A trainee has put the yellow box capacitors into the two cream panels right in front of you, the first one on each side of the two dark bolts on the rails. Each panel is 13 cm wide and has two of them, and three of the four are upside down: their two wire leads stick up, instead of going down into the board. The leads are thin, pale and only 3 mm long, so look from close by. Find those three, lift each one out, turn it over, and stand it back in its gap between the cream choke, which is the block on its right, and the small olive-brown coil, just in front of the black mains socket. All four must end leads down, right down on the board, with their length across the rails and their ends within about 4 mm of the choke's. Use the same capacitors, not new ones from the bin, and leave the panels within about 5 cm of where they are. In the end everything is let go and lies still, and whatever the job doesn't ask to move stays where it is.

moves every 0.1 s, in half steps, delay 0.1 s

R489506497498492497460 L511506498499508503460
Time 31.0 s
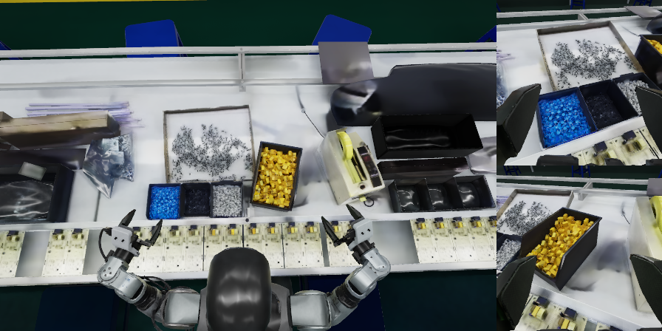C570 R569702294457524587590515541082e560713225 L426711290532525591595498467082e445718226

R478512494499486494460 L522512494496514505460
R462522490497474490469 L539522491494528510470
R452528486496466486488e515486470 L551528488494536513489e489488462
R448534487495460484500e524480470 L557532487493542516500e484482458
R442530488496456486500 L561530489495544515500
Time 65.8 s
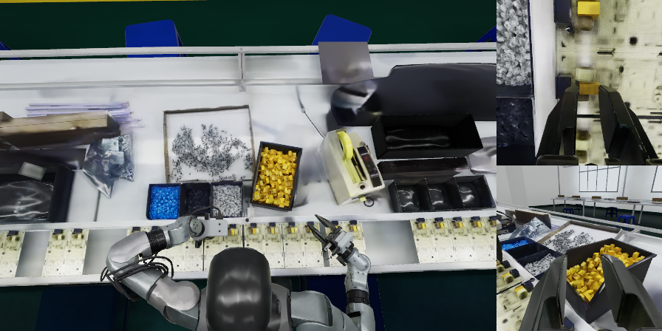C570 R553709288429487569569505572028e572700216 L471745286535594502501502400016e428679259

R476500495499492503500 L502470503501498490490
R466500494500490504500 L503476501500498481490
R454502493501486506500 L512474500503500466490
R447500492503484505500 L516470504503502459490
R442498492503482505500 L521466508505502453490
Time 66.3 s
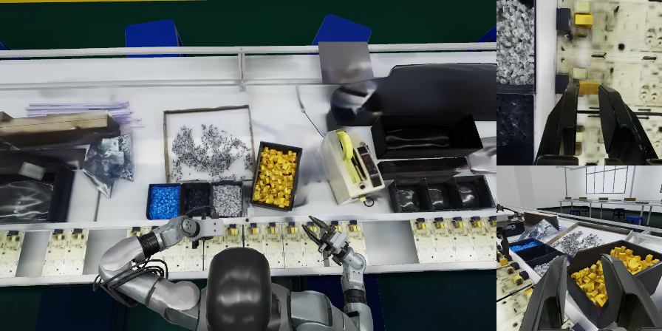C570 R547709287424485563563506577028e572701216 L471742285549587502503500400016e425677254

R441498491503480505500 L527464510506502452490
R441500491502480508500 L528462509505502453490
R441500491502480508500 L530458508505502453490
R441500491501478506500 L530458508505500453490
R440500489501476506500 L530458508505498453490
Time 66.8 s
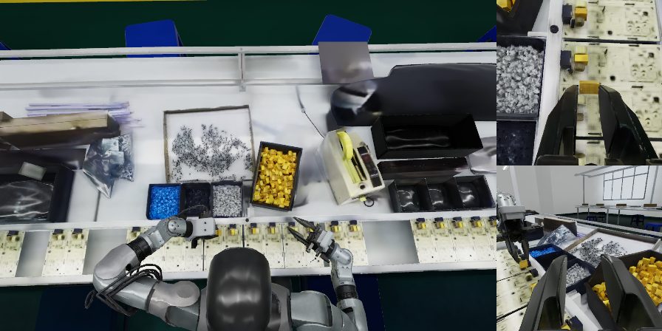C570 R535709286417480552552507585028e570704219 L477737285575566502502501400016e423678250

R440500489502476508500 L531456509505498453490
R440500489502476508500 L536456509505498453490
R440500489502474508500 L533456508505498453490
R440502489501472506500 L533456508505498453490e503538498
R440502489501470509500e473526530 L531456509505498453490e505544497
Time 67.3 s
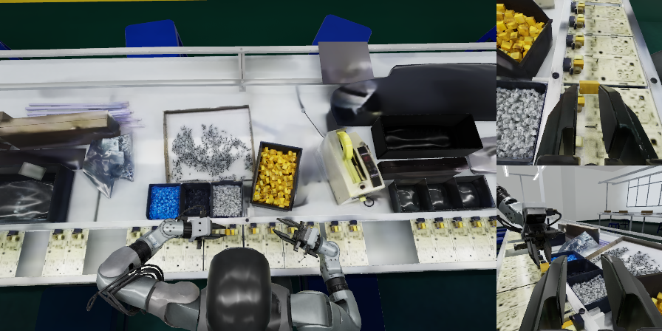C570 R523709285410475536536507593028e567708224 L485732285593537503503500400016e424683249

R440504489501470509500e470528532 L530454512507498454490
R440504489501468509500 L527454514509498455490
R445504489502466508500 L522460510505498457490
R460504491501476506500 L512470509503498470490
R467504492501478506500 L510472508503498470490
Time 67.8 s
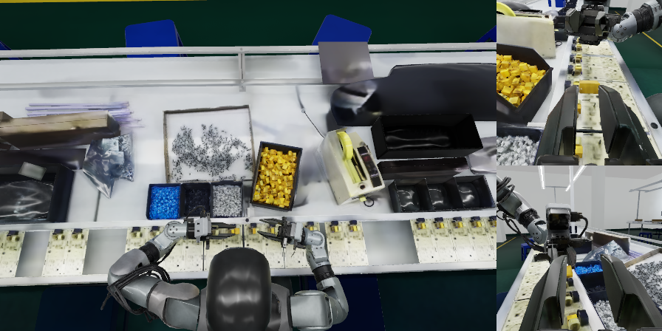C570 R512709284407468517515507599028e562713232 L493725285600506504504501400016e426693249

R467500492501476506500 L510472508503498470490
R469498495502478508500 L510474508503496473490
R476498495501482506500 L505476509503496473490
R482498497500486507500e497498527 L506476506503498473490
R484496496501486506500e500494528 L504478507504498472490
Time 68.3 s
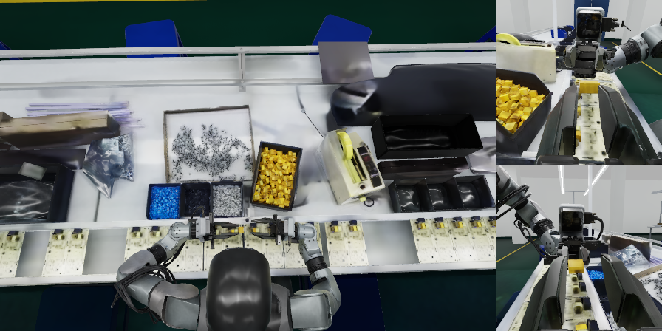C570 R508710284406466504502506600028e559714237 L497722285599486504504500400016e429699249

R486494496501490506500 L500482507505498481490
R488494495501492506500 L499482505503498477490
R489494497501492506500 L499480505501498474490
R490492499500492504500 L499484505502498480490
R492492498502494503500 L494488506502498487490
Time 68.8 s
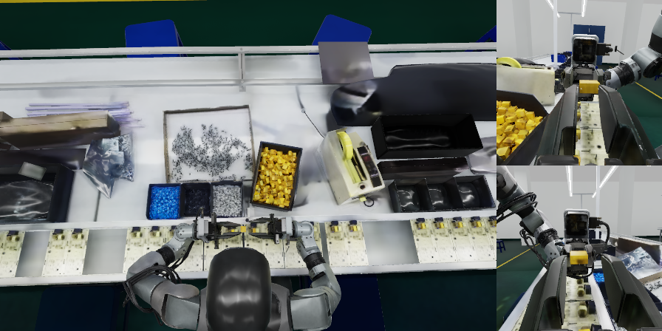C570 R506710284407464500497506600028e559713240 L498719286595469504505500400016e433704249

R494494497 L496488505502498487490
R494494497e507492512 L498490504501498490490
R493492500e507492512 L496492505501498495490
R496494500 L495496503
R496498500 L497496502
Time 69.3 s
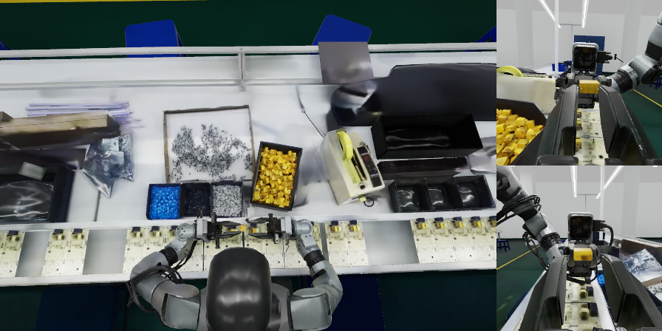C570 R506710283407463497495505600028e559713242 L499718286593465505505500400016e434706249

R500500500 L497496502
L497496502
L497496502
hold
hold
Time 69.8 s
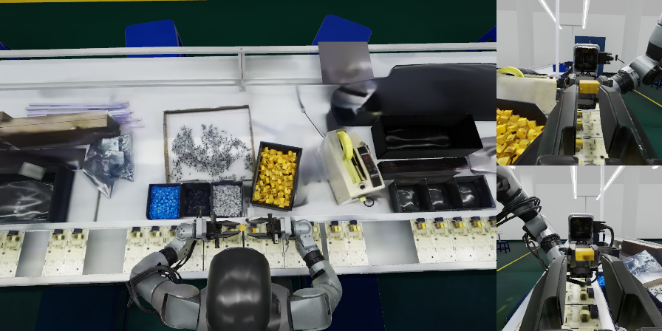C570 R506710283407463497495505600028e559713242 L498717286593464505506501400016e434706249

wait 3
R498500501
R494500501
R491500501
R490502499
R489502497
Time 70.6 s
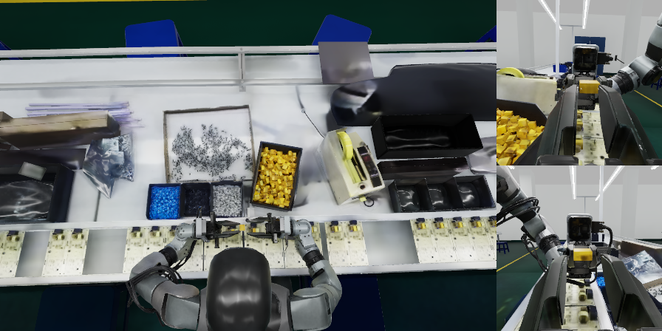C570 R505709284407462498495505600028e559713243 L498717286593464505506501400016e434706249

R489502497
R490502499
R492502498e507494508
R494502497e507494508
R498500497
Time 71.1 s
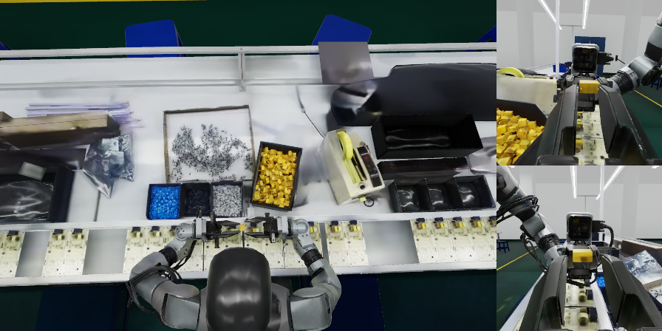C570 R503710284407463497495504600028e559713243 L498717286593464505506501400016e434706249

hold
hold
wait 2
R499498498
R496496498
R496498498
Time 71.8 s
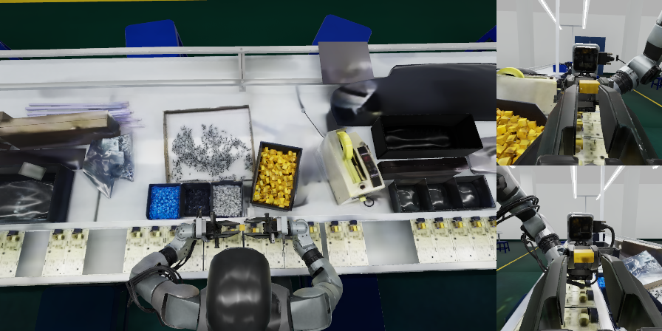C570 R503709283407463497495504600028e559712244 L498717286593464505506501400016e434706249

hold
R499504498497500499472
R499504498497500499472
R499504498497500499485
R499502498499500498485
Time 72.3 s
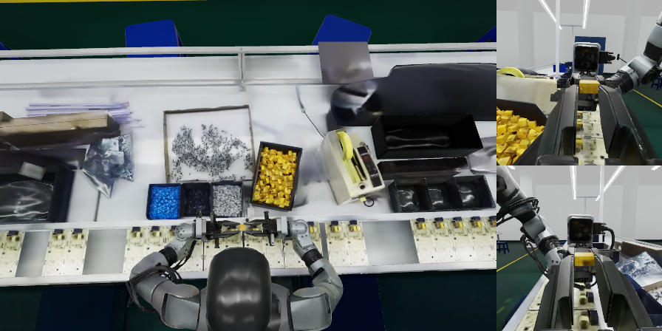C570 R503709283407462497495505600016e559712243 L498717286593464505506500400016e434706249

R499502498499500498485
L501500502500500500514
L501500502500500500513
L501500502500500500510
hold
